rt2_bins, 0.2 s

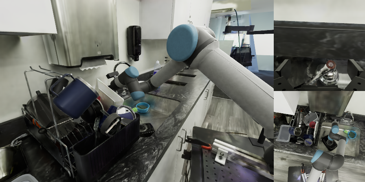R 920 -25 99, 80 5 -60, 7 -100 0, 82. Camera 242 564 432, 54 -77 -35, -82 -57 -1

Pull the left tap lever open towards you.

0 123 123 128 128 128 128 8
